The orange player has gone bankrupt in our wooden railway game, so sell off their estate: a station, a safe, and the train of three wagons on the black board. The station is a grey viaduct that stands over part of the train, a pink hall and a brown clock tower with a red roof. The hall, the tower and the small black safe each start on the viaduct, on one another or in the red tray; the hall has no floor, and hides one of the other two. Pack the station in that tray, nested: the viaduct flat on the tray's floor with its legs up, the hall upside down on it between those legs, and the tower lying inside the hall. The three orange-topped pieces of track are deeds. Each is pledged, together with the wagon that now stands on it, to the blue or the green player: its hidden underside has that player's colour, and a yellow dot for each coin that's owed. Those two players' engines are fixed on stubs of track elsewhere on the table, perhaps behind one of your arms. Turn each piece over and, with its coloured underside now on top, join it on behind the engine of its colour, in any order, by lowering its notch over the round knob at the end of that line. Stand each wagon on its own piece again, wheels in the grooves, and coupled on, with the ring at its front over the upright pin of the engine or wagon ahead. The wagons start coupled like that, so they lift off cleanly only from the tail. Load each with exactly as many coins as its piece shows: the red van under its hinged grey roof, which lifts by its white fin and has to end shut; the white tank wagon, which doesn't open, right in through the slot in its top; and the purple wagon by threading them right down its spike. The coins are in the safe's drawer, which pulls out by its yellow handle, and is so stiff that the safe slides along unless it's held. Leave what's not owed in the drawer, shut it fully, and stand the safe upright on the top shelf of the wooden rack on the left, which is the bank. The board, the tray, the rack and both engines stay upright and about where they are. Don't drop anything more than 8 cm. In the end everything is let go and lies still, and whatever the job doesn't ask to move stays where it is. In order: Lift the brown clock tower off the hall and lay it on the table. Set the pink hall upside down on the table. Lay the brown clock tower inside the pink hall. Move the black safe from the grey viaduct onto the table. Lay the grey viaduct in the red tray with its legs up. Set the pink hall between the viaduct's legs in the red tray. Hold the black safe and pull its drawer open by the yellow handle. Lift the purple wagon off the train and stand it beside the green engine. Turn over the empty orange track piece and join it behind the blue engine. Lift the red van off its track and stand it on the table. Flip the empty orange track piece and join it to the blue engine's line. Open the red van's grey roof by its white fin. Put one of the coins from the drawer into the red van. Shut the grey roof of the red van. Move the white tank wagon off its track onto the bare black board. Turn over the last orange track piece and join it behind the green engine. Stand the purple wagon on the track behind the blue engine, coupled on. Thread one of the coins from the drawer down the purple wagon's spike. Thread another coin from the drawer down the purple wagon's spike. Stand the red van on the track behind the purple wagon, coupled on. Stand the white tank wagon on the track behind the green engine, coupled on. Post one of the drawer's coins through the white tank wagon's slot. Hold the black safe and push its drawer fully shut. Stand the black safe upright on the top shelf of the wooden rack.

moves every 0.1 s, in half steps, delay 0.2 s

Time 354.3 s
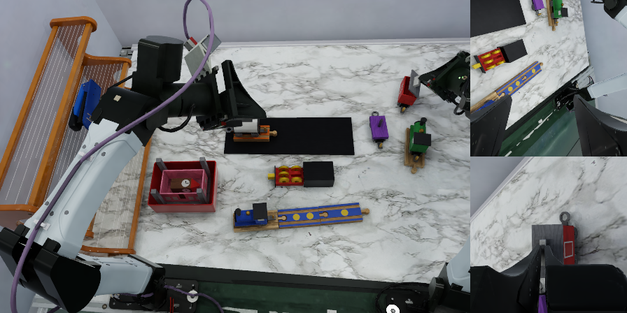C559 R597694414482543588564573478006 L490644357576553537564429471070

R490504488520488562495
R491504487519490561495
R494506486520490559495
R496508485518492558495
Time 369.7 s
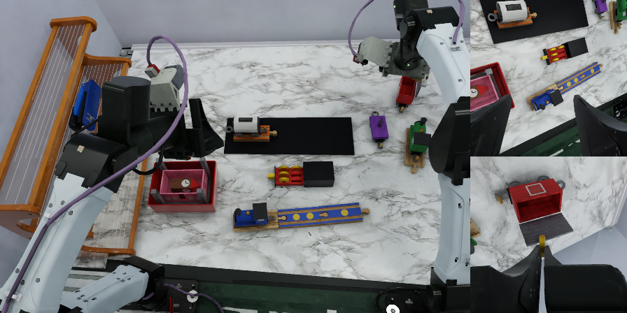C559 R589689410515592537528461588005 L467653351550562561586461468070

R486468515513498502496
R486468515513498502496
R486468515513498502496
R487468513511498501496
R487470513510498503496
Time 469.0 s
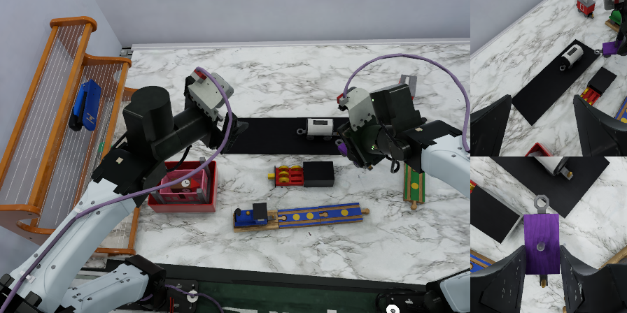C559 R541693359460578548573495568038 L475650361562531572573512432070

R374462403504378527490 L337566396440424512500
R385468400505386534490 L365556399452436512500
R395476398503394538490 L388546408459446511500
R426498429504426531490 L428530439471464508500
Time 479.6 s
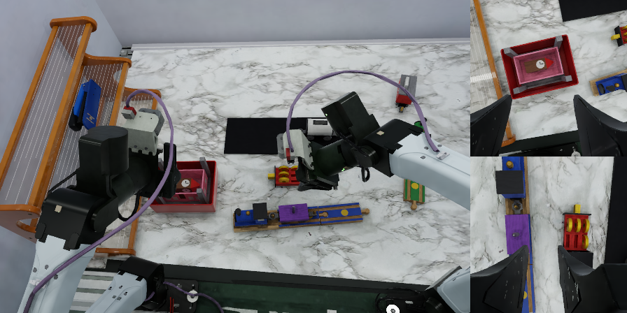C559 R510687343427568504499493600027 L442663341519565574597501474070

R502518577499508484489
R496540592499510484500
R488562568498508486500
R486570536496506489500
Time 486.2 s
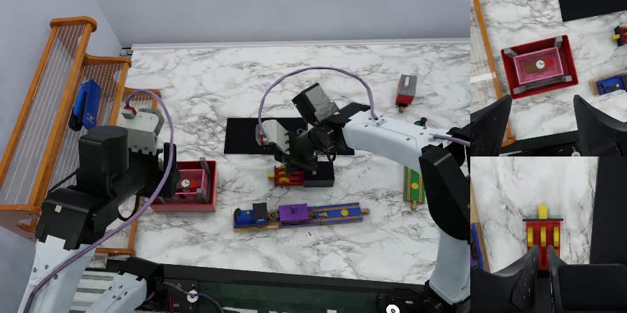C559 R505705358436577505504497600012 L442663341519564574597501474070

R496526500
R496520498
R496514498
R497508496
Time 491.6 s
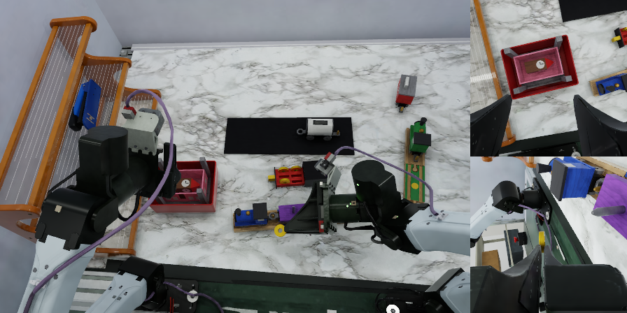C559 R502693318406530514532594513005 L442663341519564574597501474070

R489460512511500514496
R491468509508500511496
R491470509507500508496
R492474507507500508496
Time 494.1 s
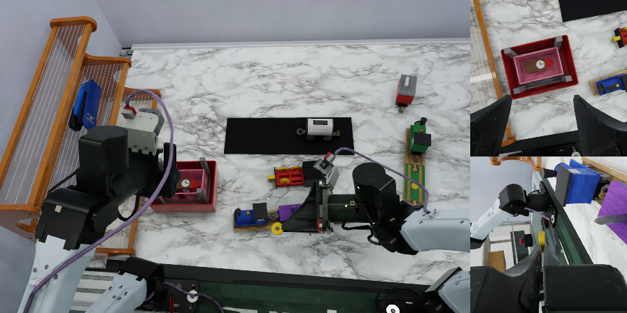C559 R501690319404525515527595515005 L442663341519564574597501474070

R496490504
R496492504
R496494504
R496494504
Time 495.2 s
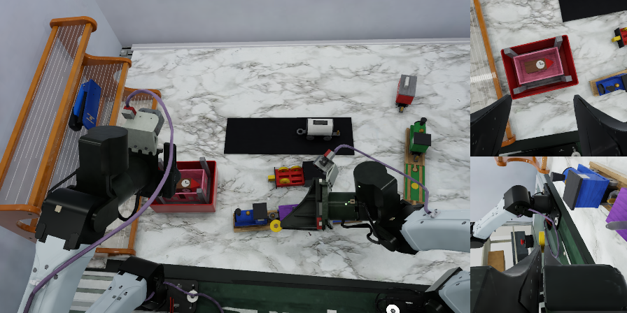C559 R500687319404523515525595517005 L442663341519564574597501474070

R548520560
R536530527495494493496
R531534513492490494496
R525530508494490495496
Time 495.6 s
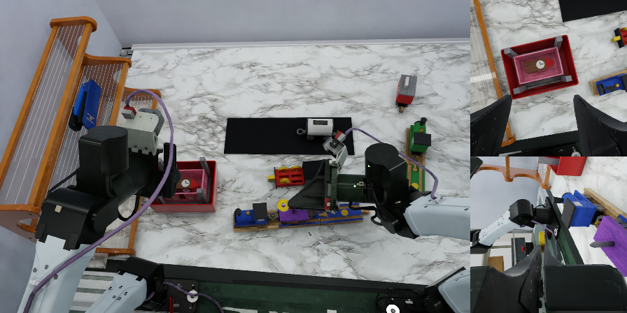C559 R507686331404521520524595519005 L442663341519564574597501474070

R528530516494492495496
R524528514494496495496
R516530504495494497496
R512534495495496497496
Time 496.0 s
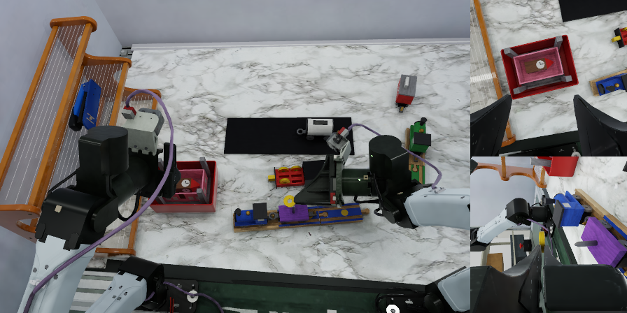C559 R509687333404521517525595519005 L442663341519564574597501474070

R509536491495496497496
R508534493
R509536491
R510536489
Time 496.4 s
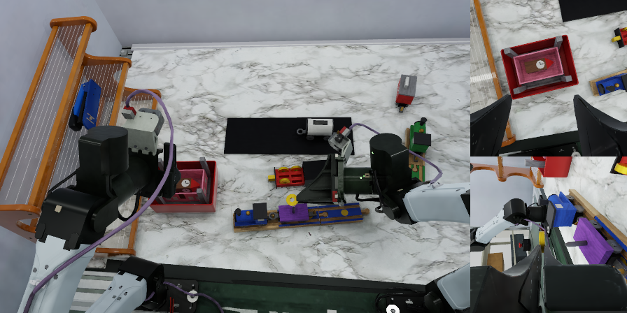C559 R510689334404522517525595518005 L442663341519564574597501474070

R511532488
R512526486
R510524485495498497496
R510526485493498496496
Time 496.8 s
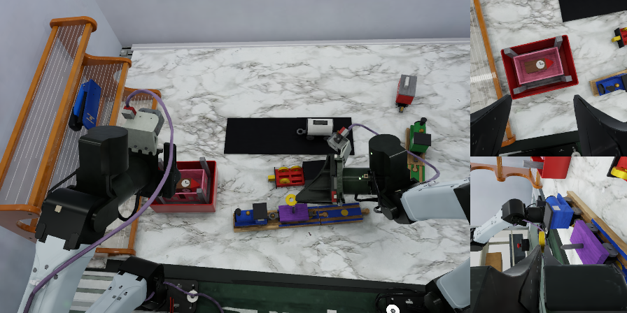C559 R510690335404521517524595520005 L442663341519564574597501474070

R508526484491498496496
R510526485491498496496
R511526488491498496496
R511526488491498496496
R509526487491498496496
R509526487491498496496
R511526488491498496496
R511526488491498496496
R511526488491500496496
R509526487491498496496
R511526488491500496496
R511526488491500496496
R511526488491500496496
R513526484490502497496
R515524483490504497496
R514522485490504497496
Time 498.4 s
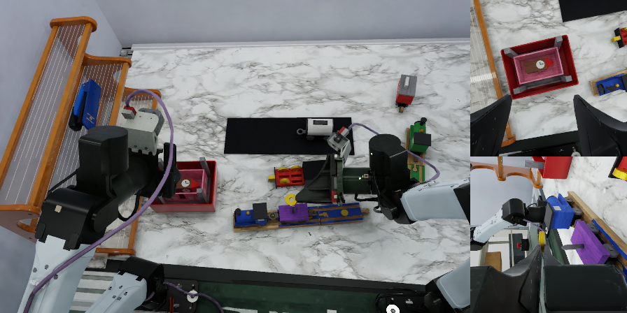C559 R510691334404521516524595520005 L442663341519564574597501474070

R509516491492502498496
R506508496496502498496
R503504499498502499496
R504506497
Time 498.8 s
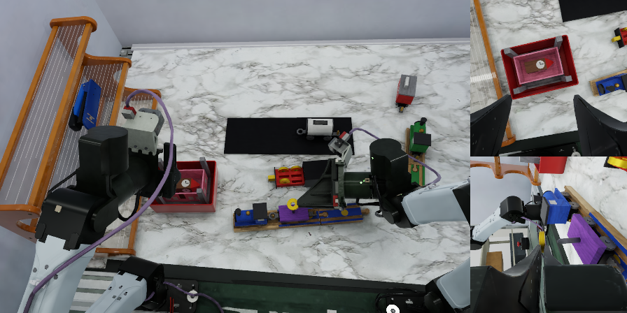C559 R510692333404522516524595519005 L442663341519564574597501474070

R504506500
R506506501
R506506501
R504506500
R504506500
R504506500
R506506501
R506506501
R504506500
R504506497
R504506497
R505506498
R508516497
R509522496496502496496
R510528494494500495496
R509528491494500495496
R509532491492500494496
R507532490494500495496
R507530490494500495496
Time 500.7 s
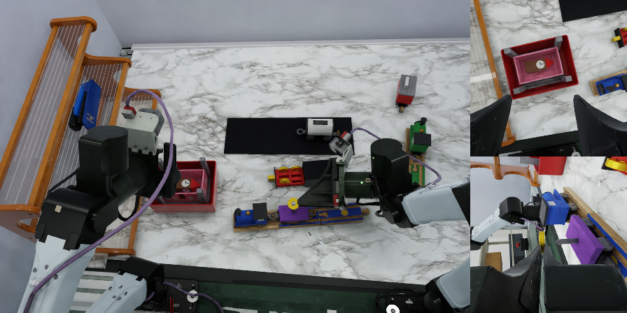C559 R511693333404522517525595519005 L442663341519564574597501474070

R507528490494500495496
R504514496497500496496
R500506500498500499496
R500506500
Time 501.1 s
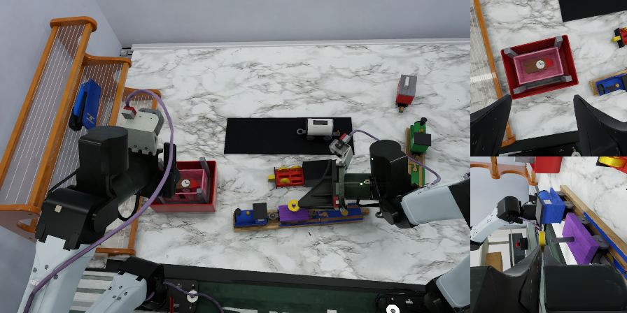C559 R511694333404523516526595518005 L442663341519564574597501474070

R502506501
R502506501
R504506502
R502506501
R504506502
R502506501
R502506501
R502506501
R502506501
R504506502
R502506501
R502506501
R500514500499500497496
R500520500
R500526500
R501528503500498496496
R504526502
R504524502
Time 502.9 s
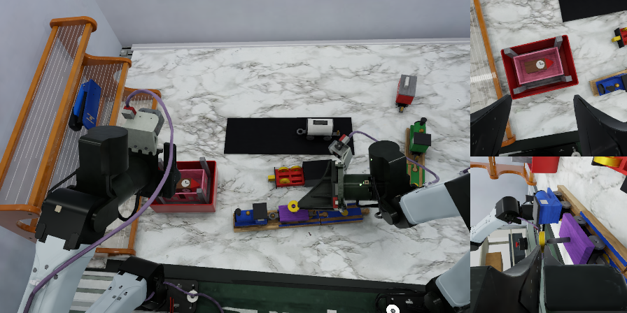C559 R511696333404524516526595516005 L442663341519564574597501474070

R502518501
R500512500
R500504500
R502500501
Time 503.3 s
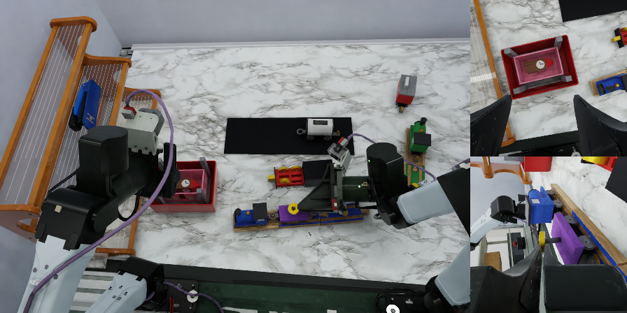C559 R511699333404525515527595516005 L442663341519564574597501474070

hold
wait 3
R500502500500500500514
R500502500498500499510
R500500500498500499508
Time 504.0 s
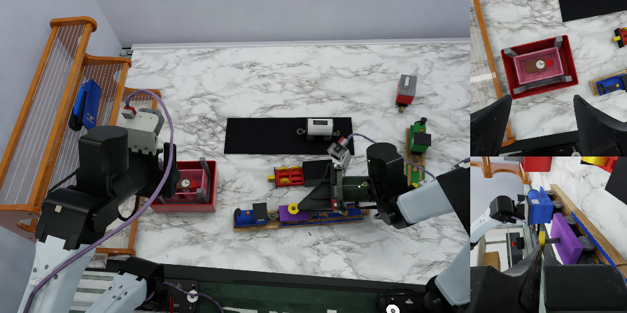C559 R511699333404525515527595518005 L442663341519564574597501474070

R500500500
hold
hold
R517494493498500499500
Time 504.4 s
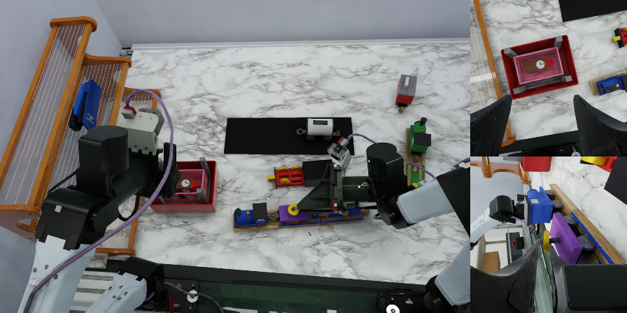C559 R511699333404525515527595517015 L442663341519564574597501474070

R533488483496498500500
R552472486498498499500
R564460485500496500500
R539464506522488484500
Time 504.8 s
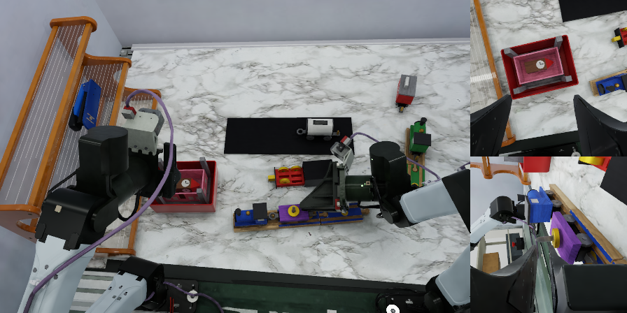C559 R514696334405525517528594518015 L442663341519564574597501474070

R509470531541482467500
R478482552558470451500
R469502554566464439500
R474524543567460433500
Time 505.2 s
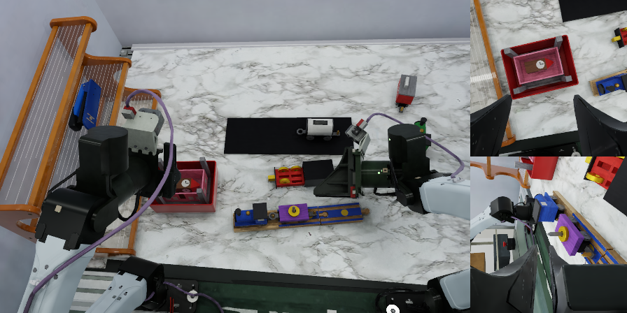C559 R518687341406529519534586538015 L442663341519564574597501474070

R482544536565458430500
R493556528563452429500
R497554523565446430500
R502550519564438431500
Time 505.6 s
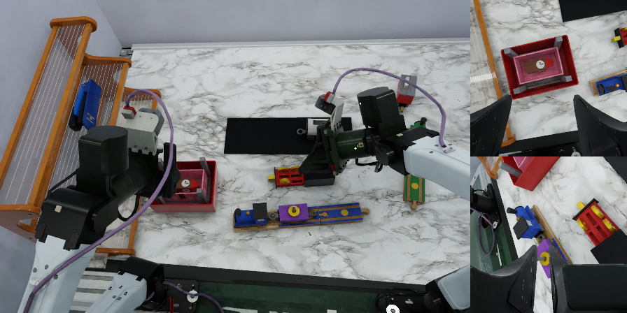C559 R511685350413548515542554573015 L442663341519564574597501474070

R504548513564432431500
R505550507558430438500
R508552502552430441500
R504572496533450456500
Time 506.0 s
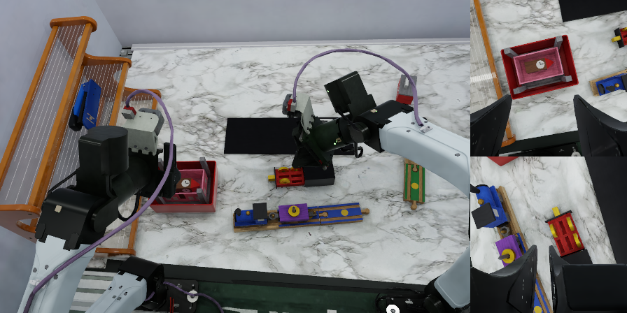C559 R509688354426566510525514596015 L442663341519564574597501474070

R499586493517472471500
R502570492505488482500
R502554492499496488500
R500528496501496494500
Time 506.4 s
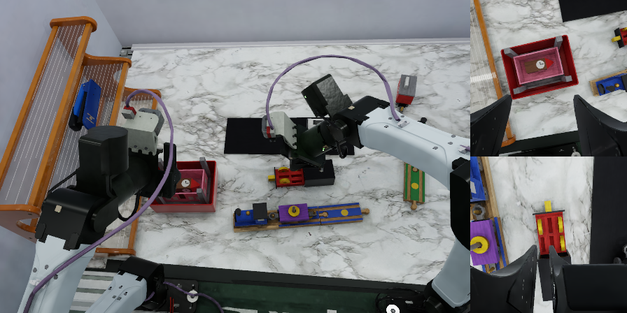C559 R508696354435576506506498600015 L442663341519564574597501474070

R494512499503496499500
R496514496
R496514494
R497514492
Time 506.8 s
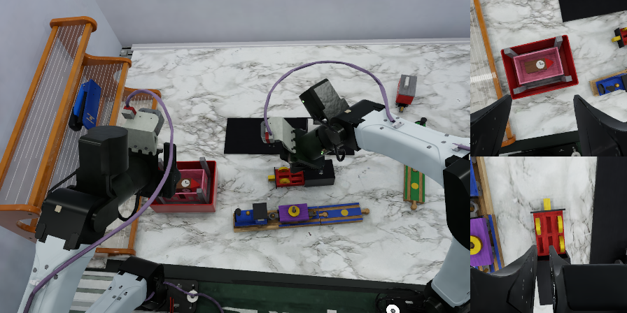C559 R508697355436576507505496600015 L442663341519564574597501474070

R498516490
R498516490
R498516490
R498516490
R498516490
R498516490
R498516490
R498516490
R501516489
R502514492
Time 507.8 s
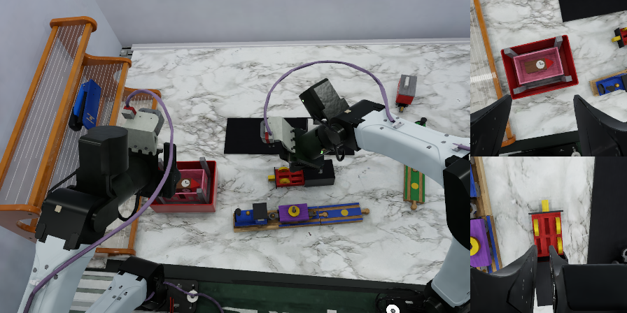C559 R508697355435576507504495600015 L442663341519564574597501474070

R503510495
R501504498
R501504498
R501504498
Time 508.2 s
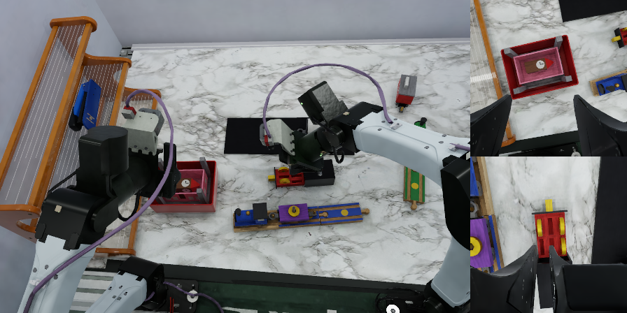C559 R508699354436577506504496600015 L442663341519564574597501474070

R501504498
R501504498
R501504498
R501504498
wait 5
R495516497501494498500
R491530496502488496500
R491530496502486496500
R491532496502488496500
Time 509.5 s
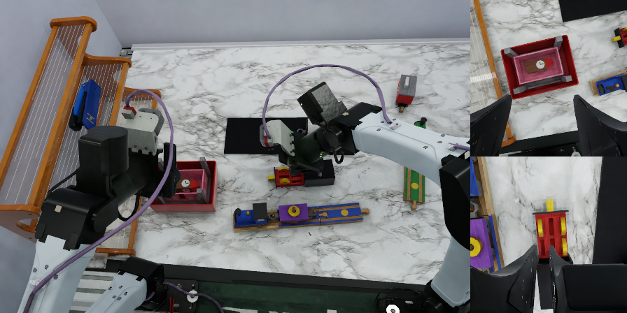C559 R507700353436577504503497600015 L442663341519564574597501474070

R493524501504490500500
R493520501504492500500
R493514501504494500500
R492510503
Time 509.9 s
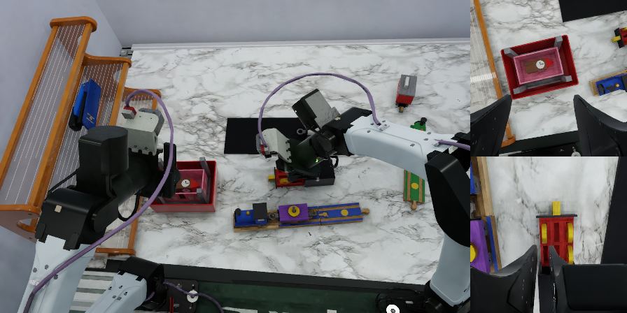C559 R506706352438578501498497600015 L442663341519564574597501474070

R492510503504498502500
R494514504
R494516504500500500500
R494510504
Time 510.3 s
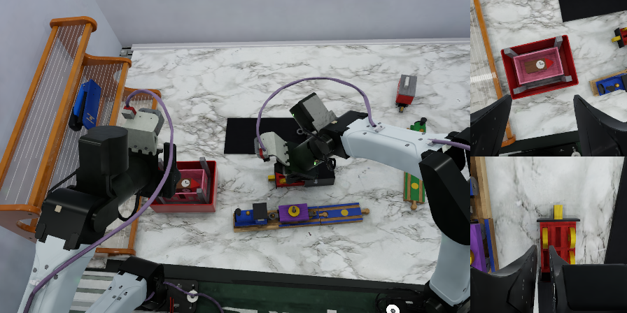C559 R505708352438578501497497600015 L442663341519564574597501474070

R496502504
R496492509503500504500
R496488512
R496488512
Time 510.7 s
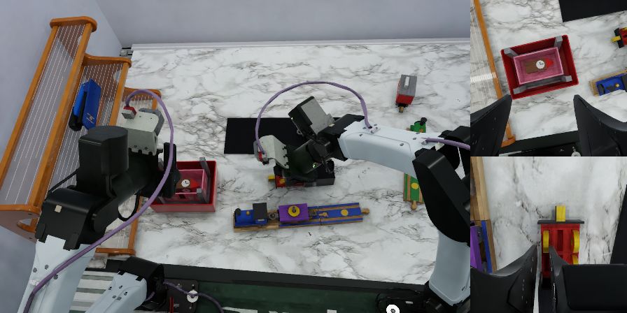C559 R505710352438579500497498600015 L442663341519564574597501474070

R497488510
R497488510
R497488510
R497488510
R497488510
R497490510
R497490510
R497490510
R496490509
R497490510
R496490507
R496490507
R495490506
R495490506
R496490503502500501500
R497488501498498499500
R497490501
R497490501
R500496500500500500500
R500502500
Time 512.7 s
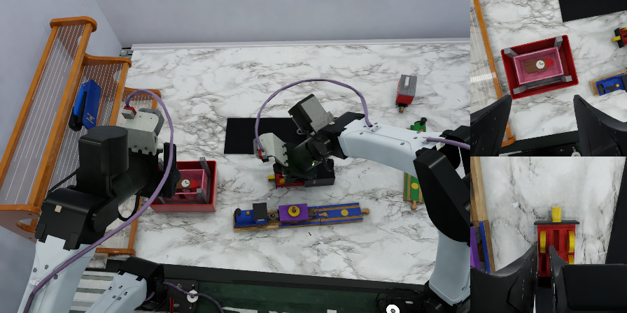C559 R505708353438578501497497600015 L442663341519564574597501474070

hold
hold
hold
hold
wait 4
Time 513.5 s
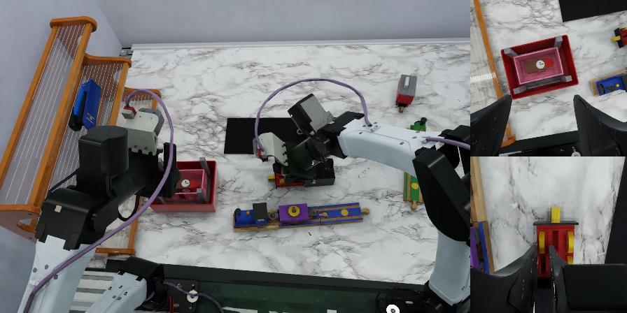C559 R505709353438578501497497600015 L442663341519564574597501474070

hold
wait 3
R501500498500500500486
R501500498500500500486
R501500498500500500492
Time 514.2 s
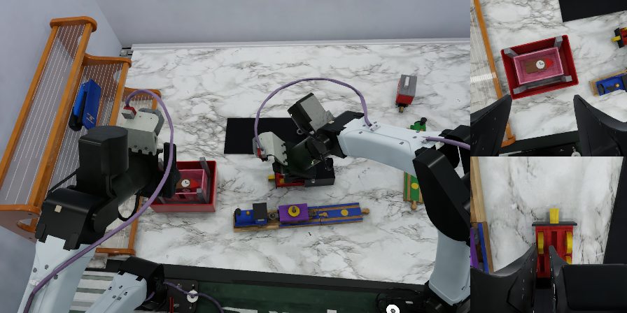C559 R505709353438578501497497600008 L442663341519564574597501474070

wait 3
R502476496
R502454492
R502428492
R503406495
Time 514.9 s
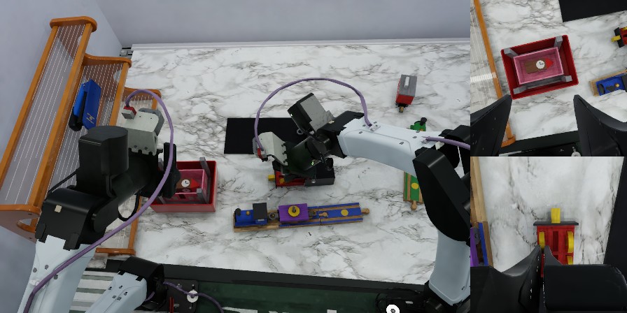C559 R505708353438579500497498600005 L442663341519564574597501474070

R491396482491520513496
R481398466478540527496
R476412441458560539496
R470426427443572547496
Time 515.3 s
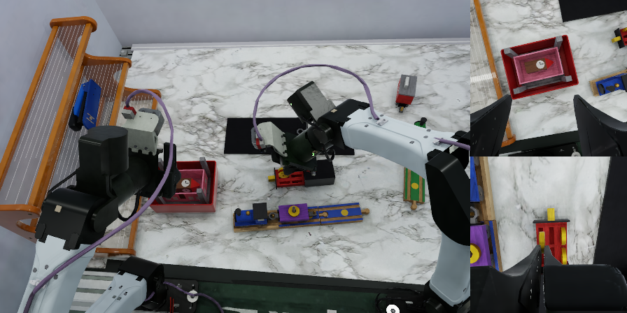C559 R504697353436577503504499600005 L442663341519564574597501474070

R465438418430574554496
R460438419425574561496
R460438419419570567496
R464436417418564570496
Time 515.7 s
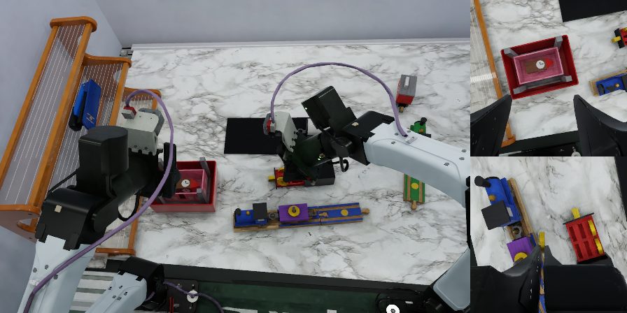C559 R503690342425566508536530589005 L442663341519564574597501474070

R469436415414556573496
R475436411411548574496
R486446412414536573496
R495452412418528570496
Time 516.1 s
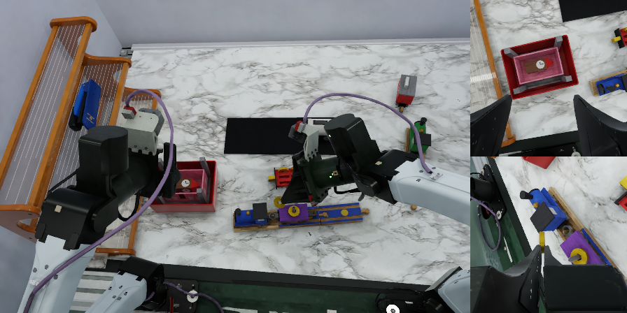C559 R502688329413548512546571553005 L442663341519564574597501474070

R495480444444518554496
R492504476468510537496
R487494500491504527496
R489490504500502518496
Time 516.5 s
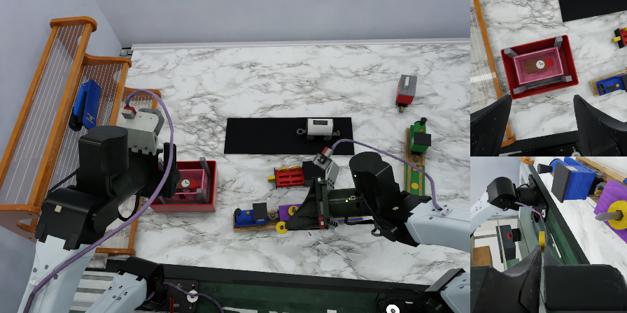C559 R502690318406531511533593516005 L442663341519564574597501474070

R495474502508502515496
R494470504510502512496
R497478501509502509496
R498482499507500508496
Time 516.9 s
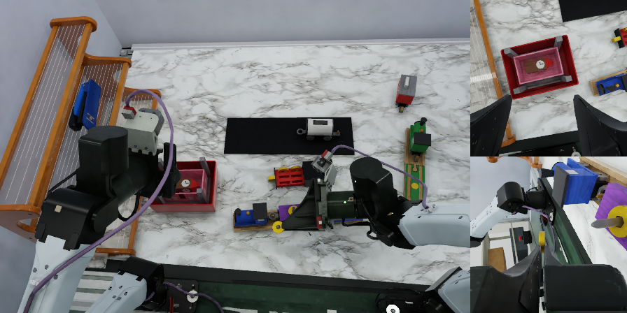C559 R501690319404527512528595514005 L442663341519564574597501474070

R498482499507500508496
R499482497507500508496
R499484497506500505496
R499486497506500505496
